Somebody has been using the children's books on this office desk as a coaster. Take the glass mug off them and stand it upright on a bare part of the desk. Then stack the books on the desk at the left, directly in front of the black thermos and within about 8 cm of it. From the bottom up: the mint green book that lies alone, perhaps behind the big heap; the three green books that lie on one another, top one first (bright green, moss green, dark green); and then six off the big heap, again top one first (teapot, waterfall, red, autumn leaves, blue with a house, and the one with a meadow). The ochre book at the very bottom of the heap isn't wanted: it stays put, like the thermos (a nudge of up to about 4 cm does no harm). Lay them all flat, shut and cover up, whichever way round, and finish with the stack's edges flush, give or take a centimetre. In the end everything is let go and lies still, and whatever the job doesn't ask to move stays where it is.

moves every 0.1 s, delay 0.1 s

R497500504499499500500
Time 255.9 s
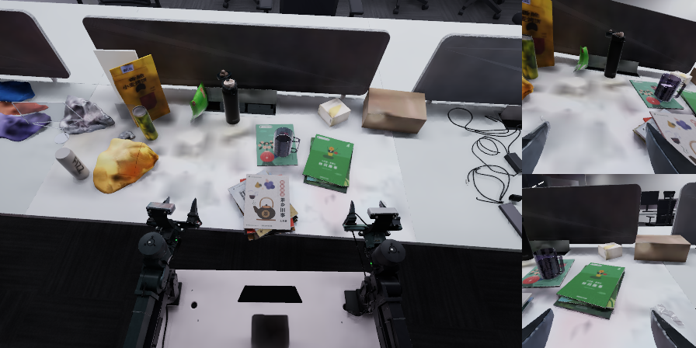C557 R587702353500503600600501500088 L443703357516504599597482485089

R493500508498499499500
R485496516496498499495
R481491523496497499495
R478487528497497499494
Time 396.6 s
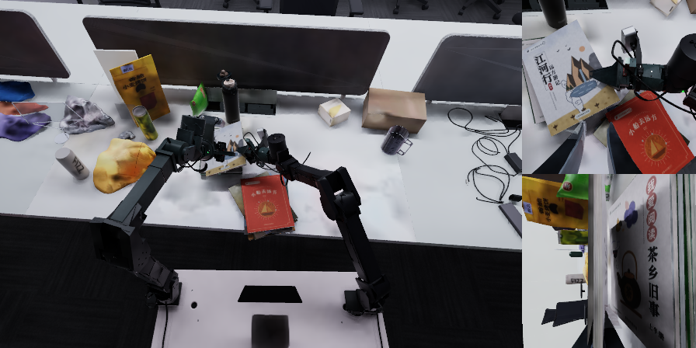C557 R480723420415530543533594498004 L474689394537571560592481466022

R498496515503507500497
R498496516503507501497
R497496515503507501497
R497496514503507500497
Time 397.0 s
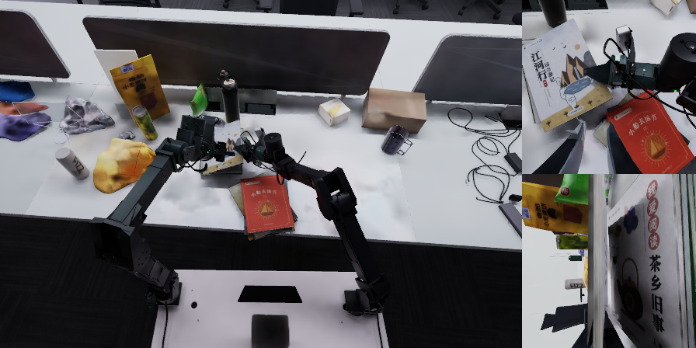C557 R478724422416530545533594497004 L474689394537571560592481466022

R497496514503507500497
R498495514504507501497
R500495513503507501497
R501494512503506501497
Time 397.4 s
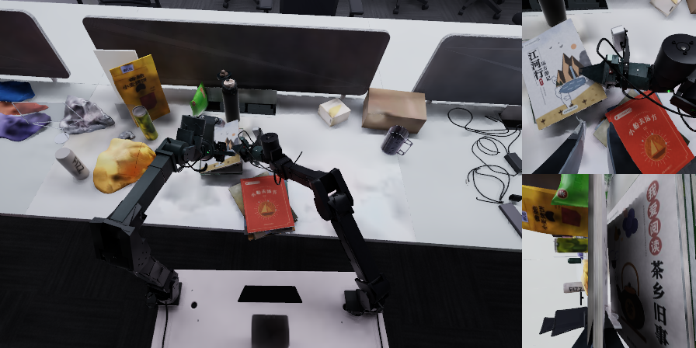C557 R476725424417531546533594496004 L474689394537571560592481466022

R502492511504506501497
R503493510504506500497
R503493510504506500497
R503493509504505501497
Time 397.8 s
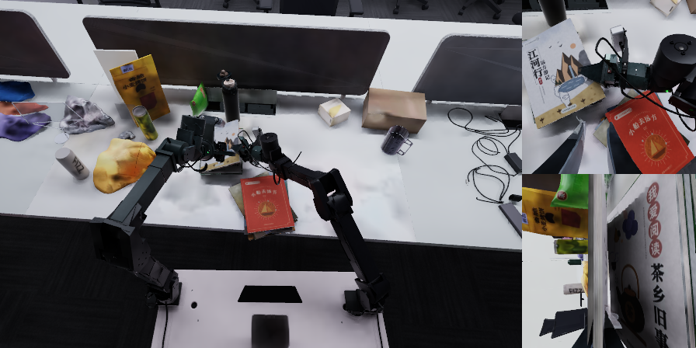C557 R476725425418531548533594496004 L474689394537571560592481466022

R502493507503504501497
R501494505502502501497
R501497503
R500497502
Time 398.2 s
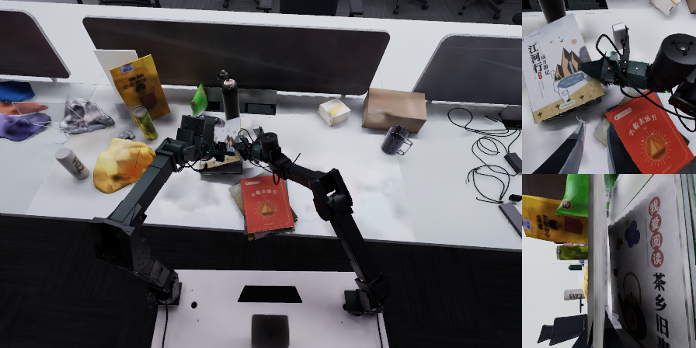C557 R477724426419529551533594498004 L474689394537571560592481466022

hold
hold
hold
hold
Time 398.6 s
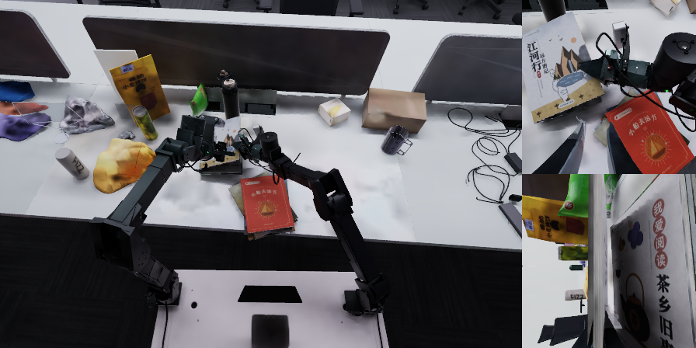C557 R477723427419529551532595498004 L474689394537571560592481466022

R499504500
R496507500500501499497
R496509500
R495509498
R496507498
R497505499
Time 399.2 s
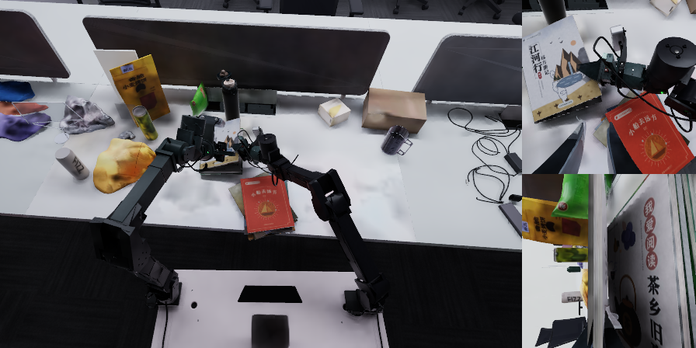C557 R476727427420530552533594497004 L474689394537571560592481466022

R498503499500500500508
R499502498
R498501498500500498514
R498501498500500497513
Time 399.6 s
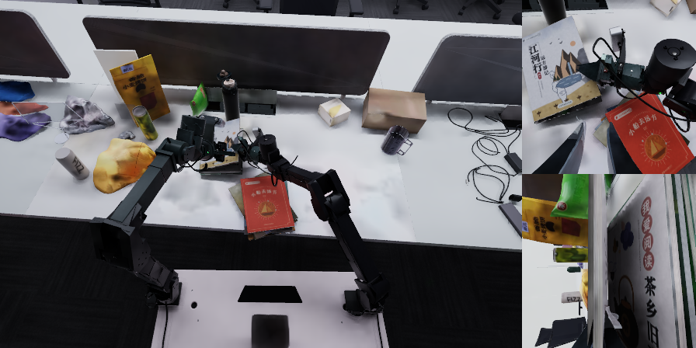C557 R476727427420529552533594498008 L474689394537571560592481466022

R498501498499500494535
R498501497499499492528
R498499498499499491540
R498498498499499490529
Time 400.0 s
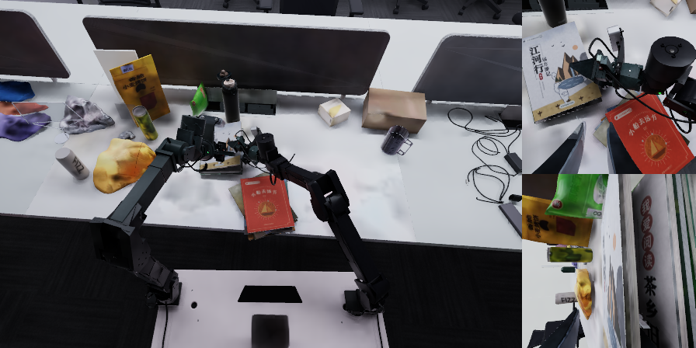C557 R475727427422535552540592498054 L474689394537571560592481466022

R499498499499500490533
R501500499499500490520
R505502499499500491510
R508505499499500492500
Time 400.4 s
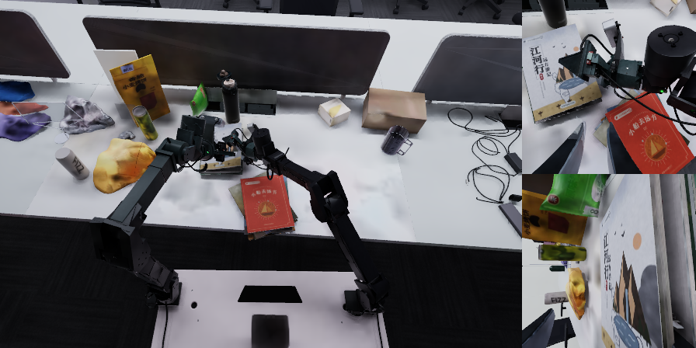C557 R474725427425542551548588498087 L474689394537571560592481466022

R515505499499501493500
R520501500500501494500
R523499501500501495500
R521501501500500496500
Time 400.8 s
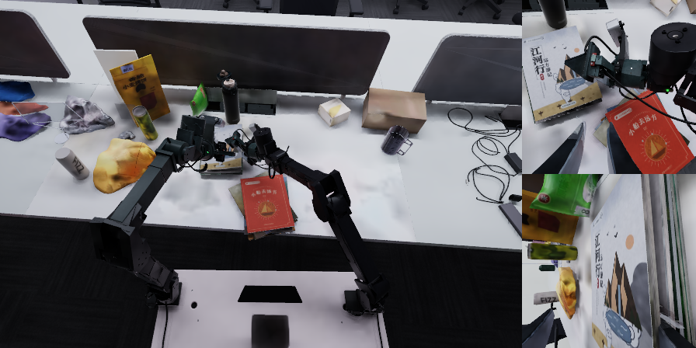C557 R479726427428547551553584498087 L474689394537571560592481466022

R516502499499500497500
R515494497
R516487496
R512491497
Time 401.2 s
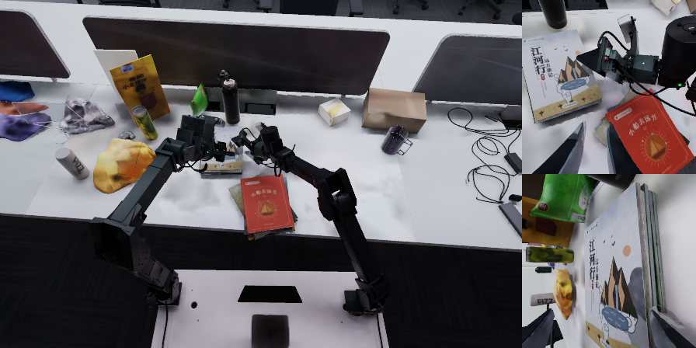C557 R485723427429547552554584498087 L474689394537571560592481466022

R507499498
R503508496498499497500
R501508495498499497500
R501508495497499498500
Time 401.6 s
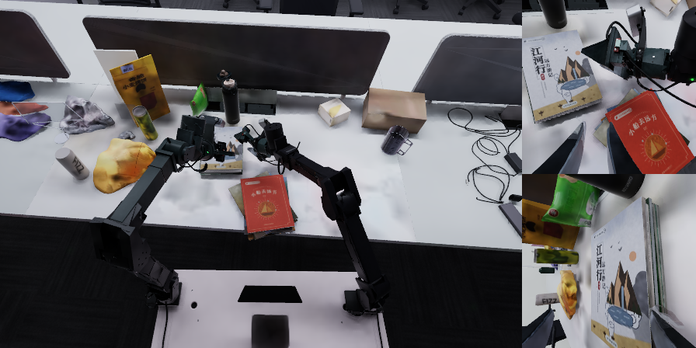C557 R486721427429547553554584499087 L474689394537571560592481466022

R501508495497499498500
R501506497
R501503498
hold
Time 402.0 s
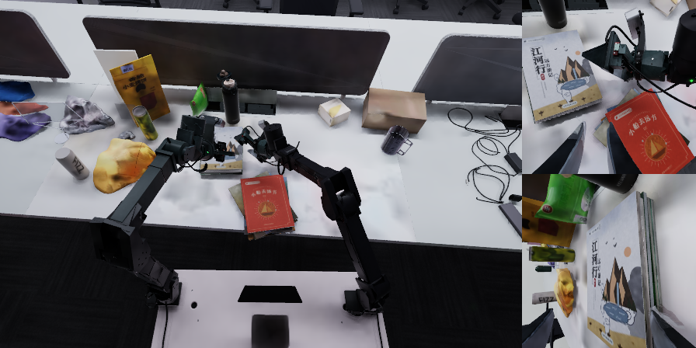C557 R487723426429549551556583498087 L474689394537571560592481466022

hold
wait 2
R503496497 L501503498
R505493495 L502506496500499501500
R512486487501499501500 L505514491499497501500
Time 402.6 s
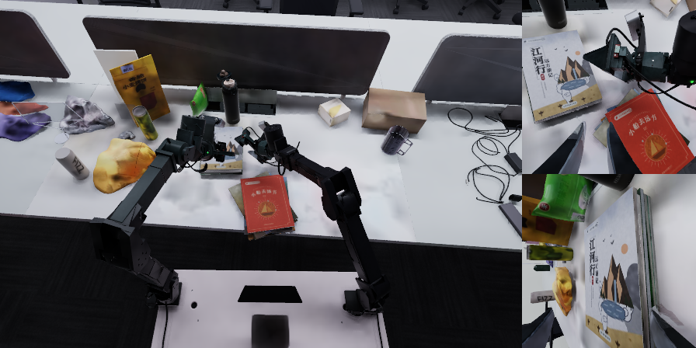C557 R487723425429550550556583497087 L474689393537571560592482465022

R517483480 L507520488499496501500
R521483477502498502500 L507523486499495501500
R522484476502498502500 L507523486499494501500
R523489474502498501500 L508522487500494500500
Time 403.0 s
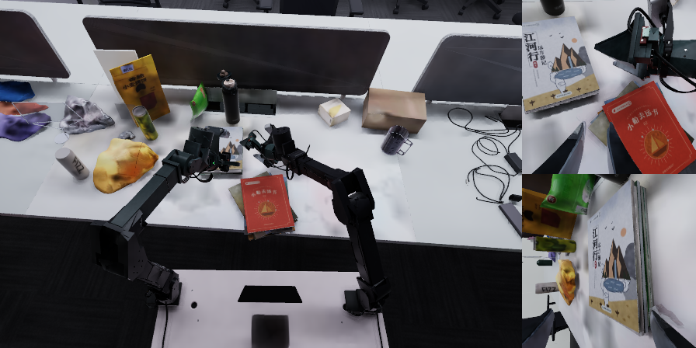C557 R495718415428549548556583498087 L477697388533573560594483469022

R523492473502498501500 L508523487500494500500
R523494473502497501500 L507523487500493501500
R523495473502497502500 L507523486499493501500
R524497473501498502500 L507523486499493500500
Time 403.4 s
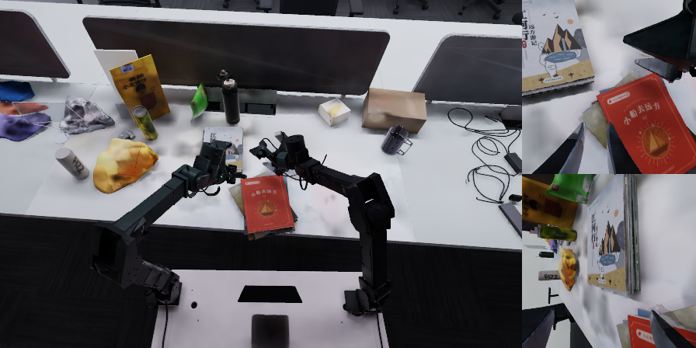C557 R504716403426549546555583500087 L481706382529574561595484475022

R523498472501498502500 L506523486499493500500
R523500472502498501500 L507523487500493501500
R523501473502497501500 L507523487500493501500
R523503473502497501500 L506524486500493501500
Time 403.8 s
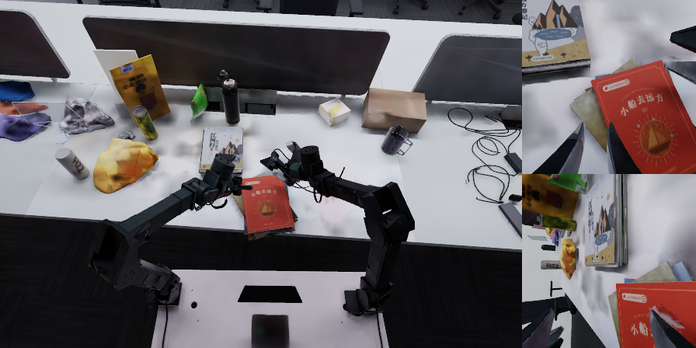C557 R513716392424548544554584502087 L484715376524574562597484481022

R523505473501498501500 L506525486499493501500
R523507473501498501500 L506526486499493501500
R522508473501497501500 L506525486499493501500
R520510476502497501500 L505524487499493501500
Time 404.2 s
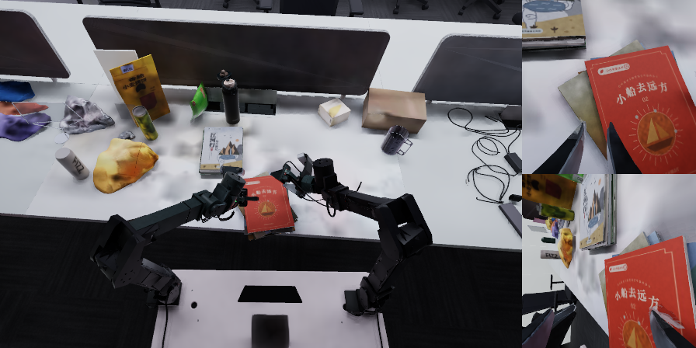C557 R522719380423547542553584503087 L487723370520575563598485487022

R517510479502498501500 L504521489500494501500
R514509484 L502517491500495501500
R510507488501498501500 L501514493500495502500
R508507491 L500512495500496502500
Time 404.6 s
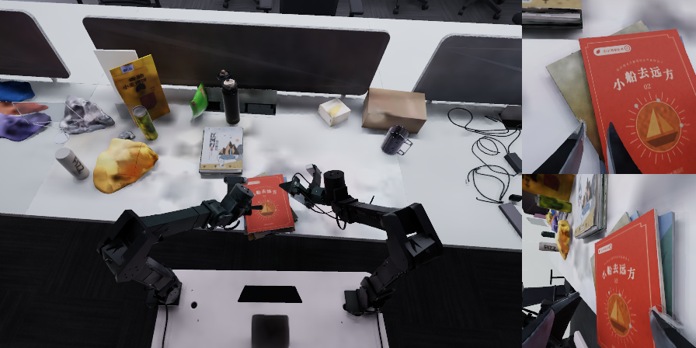C557 R527723373422546541553585505087 L490729366517576563599485491022

R506507492 L499511495500496502500
R505506494 L498509496500497501500
R504505495 L498508496
R504505496 L497508497500497502500
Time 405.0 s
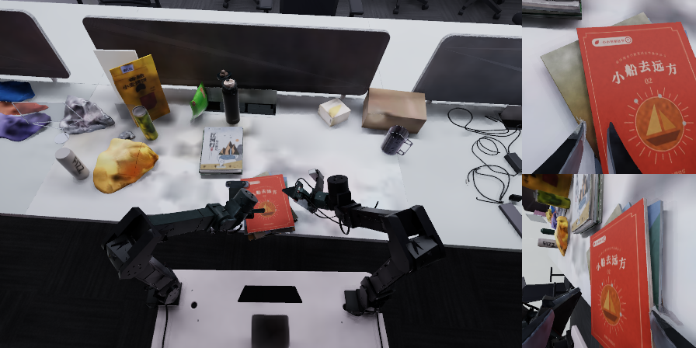C557 R529725370421546541553585506087 L491732365516576563599485493022

R503503497 L497507497500498502500
R503504498 L497507497500498502500
R503505497500499501500 L498507497500498502500
R502505498 L497506498500498502500
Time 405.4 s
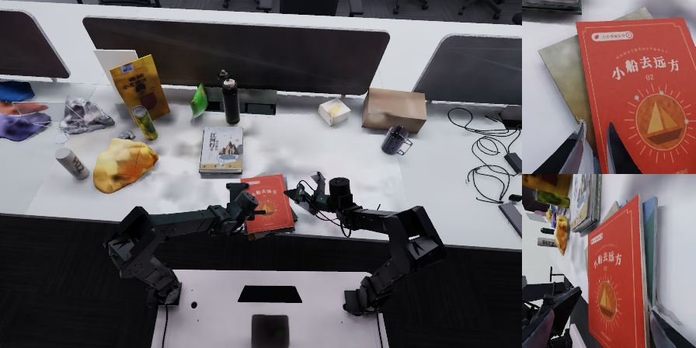C557 R531726369421546541552585506087 L491733364515576563599485494022

R500503499 L496505499
R500503500 L496503499
R500503500 L496504499
R500503500 L496504499
R500503500 L495503499
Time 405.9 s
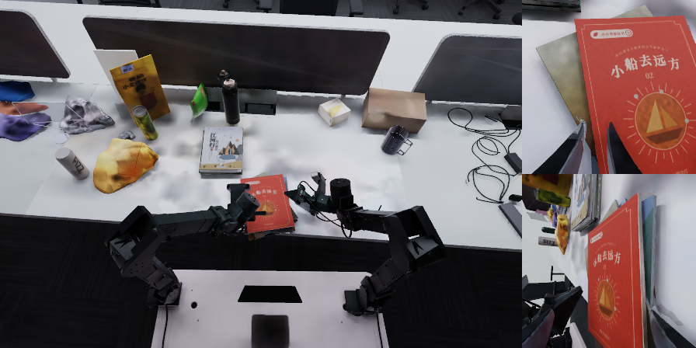C557 R531726369421545541552585506087 L491734363514576564599486495022

L497502500
L498502499
L498502499
hold
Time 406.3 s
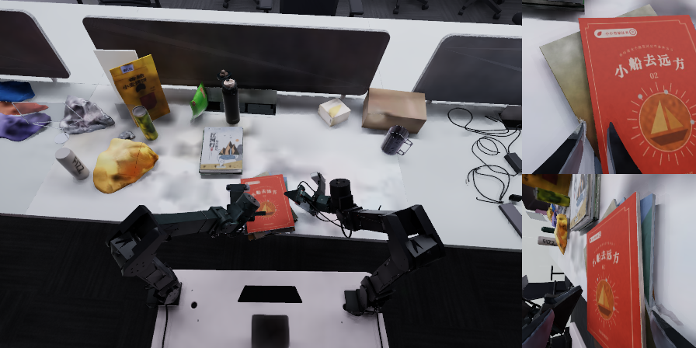C557 R531727369420545540552585506087 L490734363513576564599487496022

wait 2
R501504499 L499503500
R501508499 L499505501
R500511500500501500500 L500507501
R500511501 L501507502
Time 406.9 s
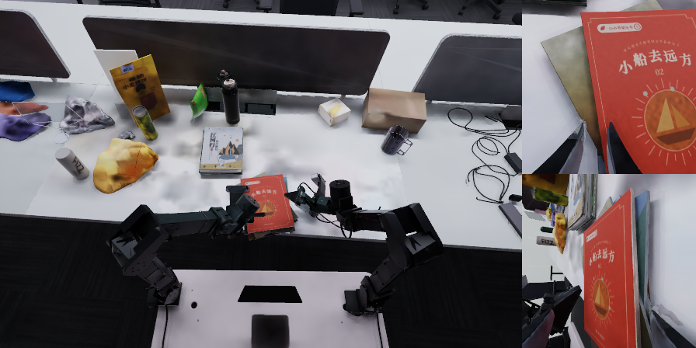C557 R531729368421546540552585506087 L490736363512577563599488496022

R500508501 L502507502
R500506501 L502506502
R500503501 L504503502
L505503501
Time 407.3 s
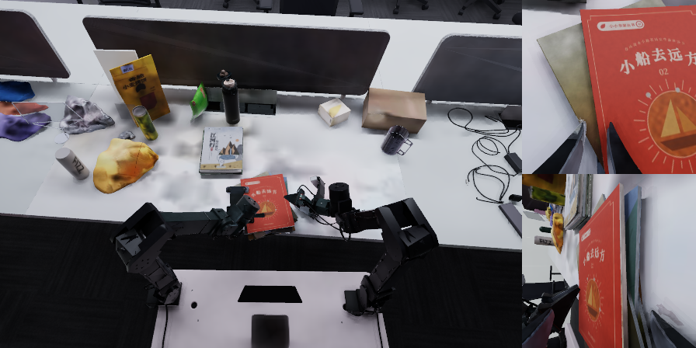C557 R531732368420545540552585506087 L490738364512575565599487496022

L510503500
L515503500
L521503499
L524503499497501499500
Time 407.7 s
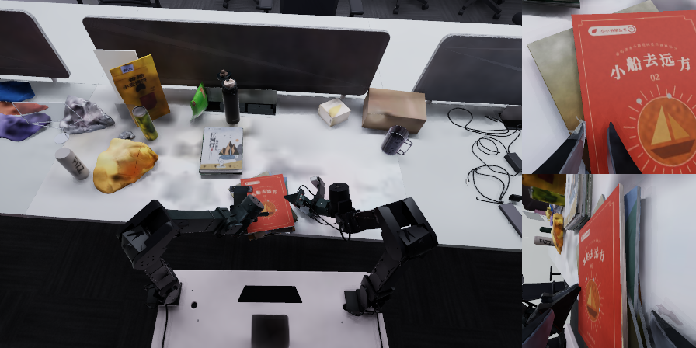C557 R531732369421545541552585506087 L494738365510575566599489497022

L523503498497502498500
L520503498497502498500
L517503497497502498500
L516503497497502498500
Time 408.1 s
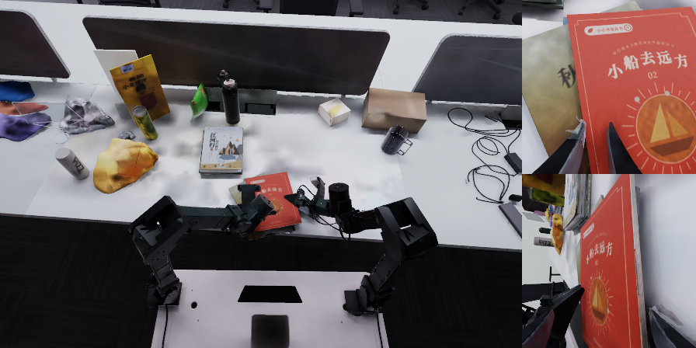C557 R531732369421545541552585506087 L500738366510575566599488498022

L514503497497503498500
L513503497498503498500
R500499500 L510503497498502499500
R501499501500500501500 L509503496497502498500
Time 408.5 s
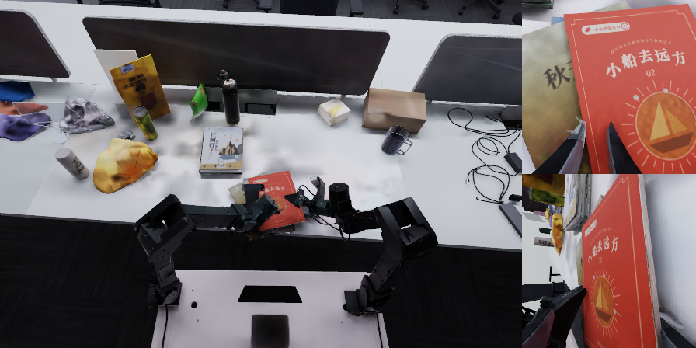C557 R531732369421545541552585506087 L502738367510575566599489498022

R503494501499500508500 L508503496497502498500
R506488501498500515500 L507503496497503498500
R505484501498500517500 L507503496497503498500
R503483501498499517500 L507503496497503498500
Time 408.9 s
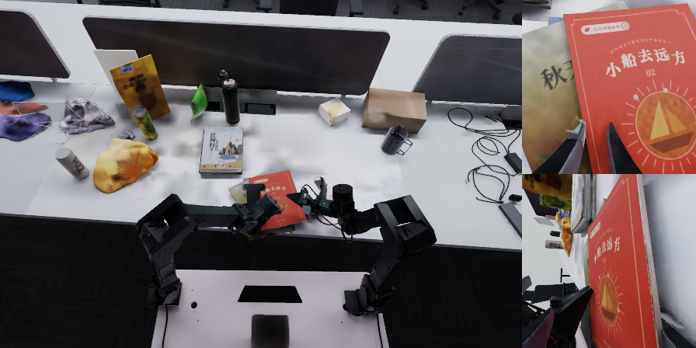C557 R533730369416536541540591502087 L503738367510575565599489498022

R497486500499499514500 L507503496498502498500
R492487499500498511500 L507503496498502498500
R488487499501497508500 L506503497498502499500
R487488498502497507500 L506503497498502499500
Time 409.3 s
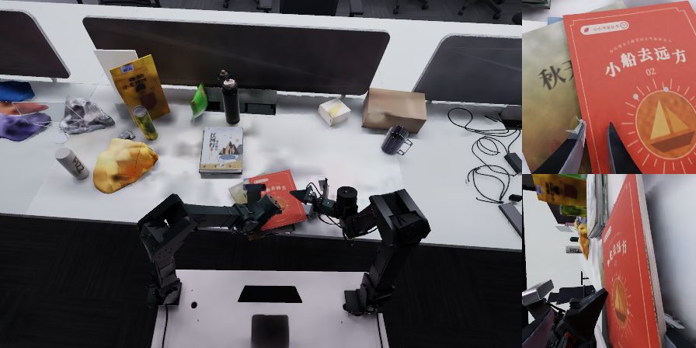C557 R532728370413526542529596499088 L503738367510575566599488498022

R490491498502497504492 L505503496498502499500
R494493498502497502492 L504503496498502499500
R497495499502497499469 L500495496498503498500
R498495499503497497472 L496487497498505498500
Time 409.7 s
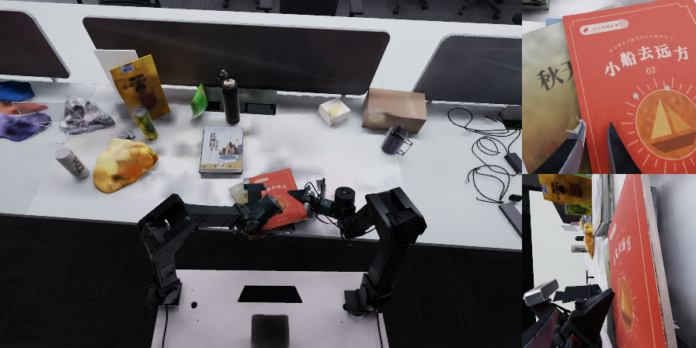C557 R531727370413525541527596499069 L504737366511575565599488497022

R498495498504498496460 L489477502499506499500
R499498498503498496467 L480468511502505500500
R500499500502499497480 L476465515503504501500
R501499501502499497478 L477466516503505502500
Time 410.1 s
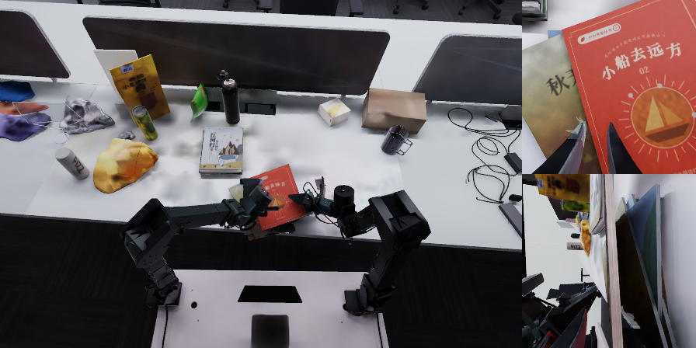C557 R530727369413528540531595501024 L500728368520576562598483490022

R501498501502500497482 L478467517503505502500
R500497501502500498491 L478467518503505501500
R500497501 L483476513502503501500
R500497501502499499496 L483476514502504501500
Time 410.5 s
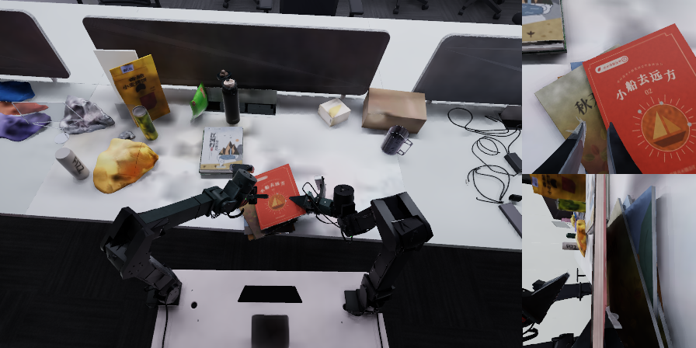C557 R531727369414531541534594501004 L493718374524575562597482484022

R500497501 L480473517502504501500
R500497501 L477466521504504501500
R500498501 L483475515503503501500
R500497501 L484477514502504501500
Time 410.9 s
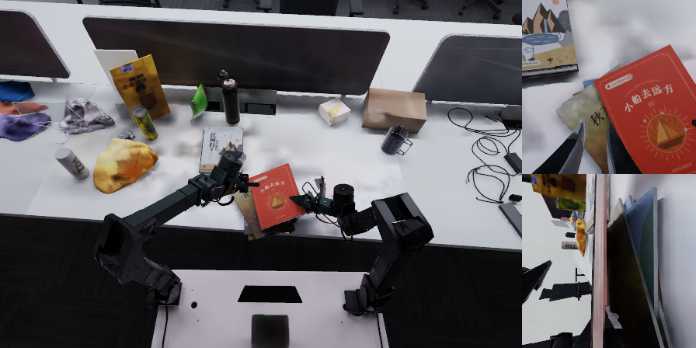C557 R531727369414531540535594502004 L488709379528574561596481478022

R500496500 L481474517502505501500
R500495500 L477468521503505501500
R500496501 L483478514503503501500
R499492501 L485482512502503502500
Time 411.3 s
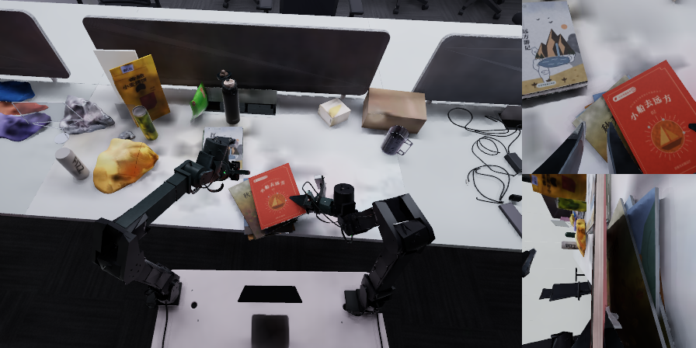C557 R531727369414531540535594502004 L482700386533572561594481472022

R499489500 L485483512501503501500
R500487501 L484480515502502501500
R500490501 L487484511502502501500
R499492500 L489487508502502501500
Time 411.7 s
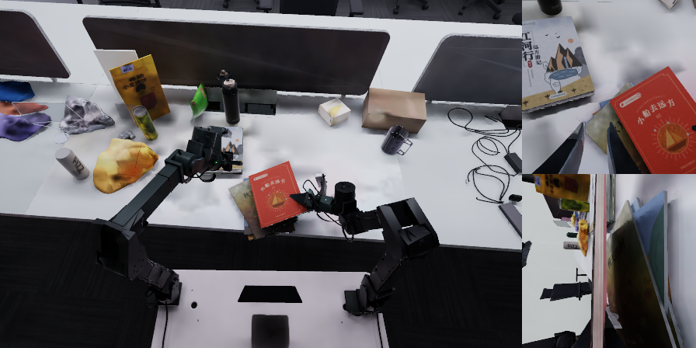C557 R531723369414531540535594502004 L478694390536572559593480468022

R499493500 L490489507
R500495501 L493493506
R499490501 L491491507501501502500
R499485501 L488486510501502501500
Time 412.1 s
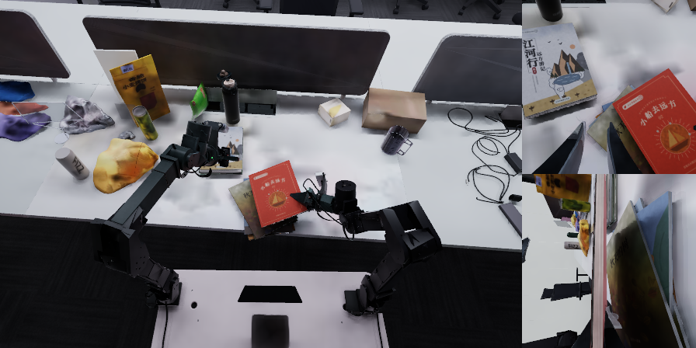C557 R531722369414532540535594502004 L477692391537572558592480466022

R499487501 L490488508
R500494501 L494494504
L497498501
R499498500 L496497502
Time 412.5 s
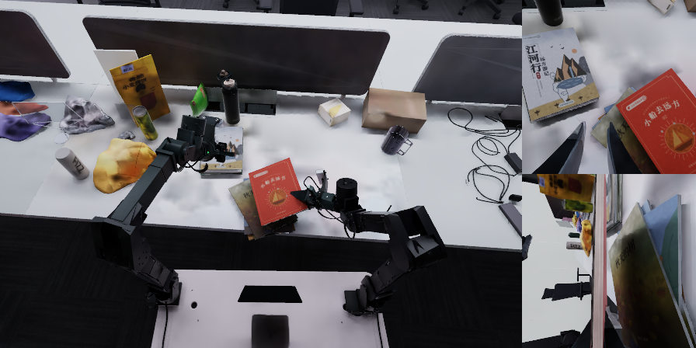C557 R531719369414531540535594502004 L475689393539572558591479465022

R499497501 L496497502502499502500
R499497501 L496497502502499502500
R499497501 L496497502502498501500
R500498500 L497497501
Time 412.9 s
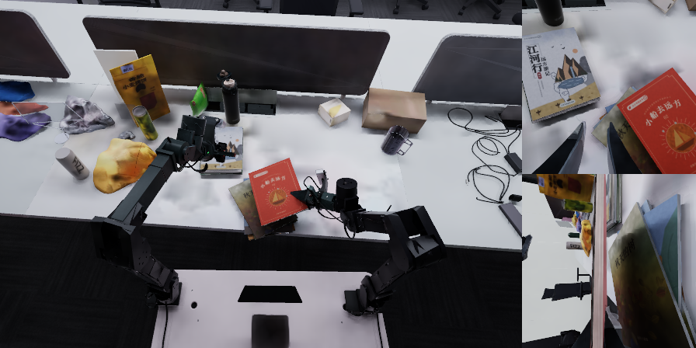C557 R531719369414531540535594502004 L474689393538572558592481465022

L498497501
hold
hold
hold
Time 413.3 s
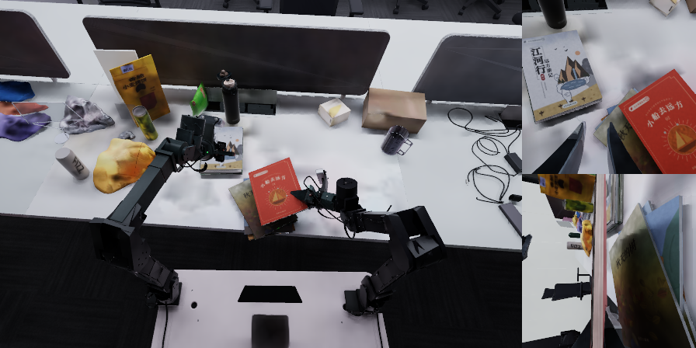C557 R531718370414531541535594503004 L474689394537571559592481465022

hold
R496499503
R493498507
R484497515499502501497
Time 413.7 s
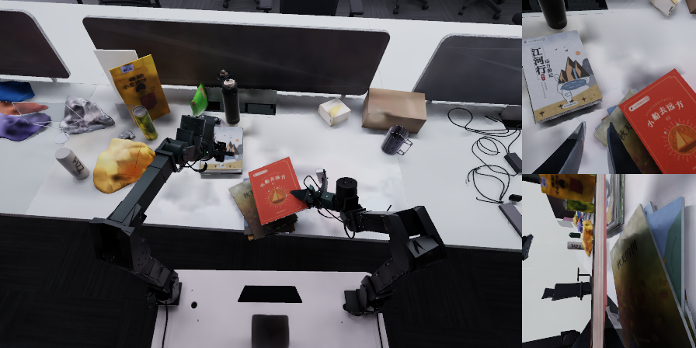C557 R529717371413530540534594504004 L474689394537571560592481465022

R479498522499504501497
R475499527499504501497
R474501529499505501497
R474503529498505500497
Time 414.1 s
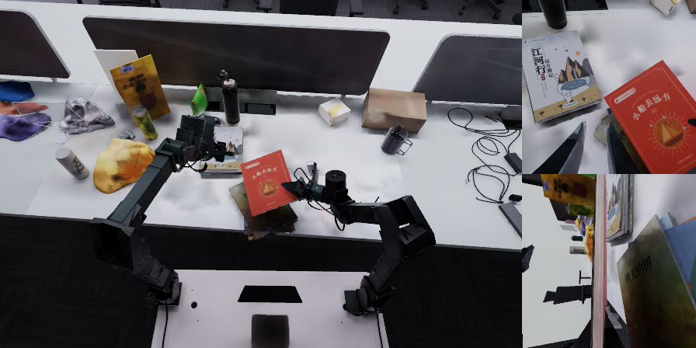C557 R520716379414529542533594503004 L474689394537571560592481465022

R474503529499505500497
R475503530499505501497
R474505529498505501497
R474503529499505501497
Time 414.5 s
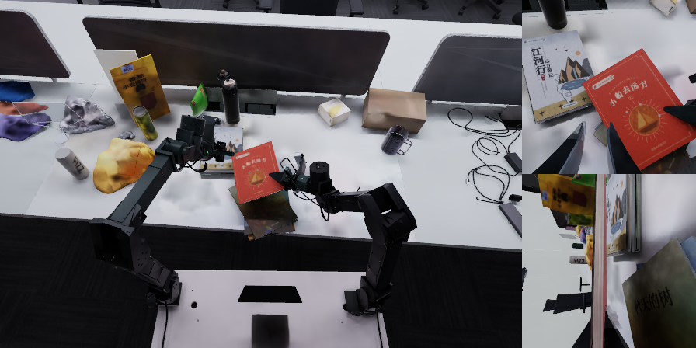C557 R510718390416529545533594501004 L474689394537571560592481465022

R474502529499505501497
R474504529499505501497
R475506528498505500497
R474505528498505500497
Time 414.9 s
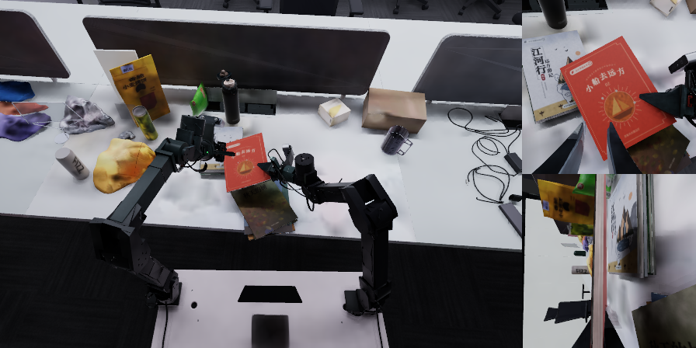C557 R500718401417527549531595501004 L474689394537571560592481465022

R474504529498505500497
R474504529498505501497
R475505528498505501497
R475507528498505500497
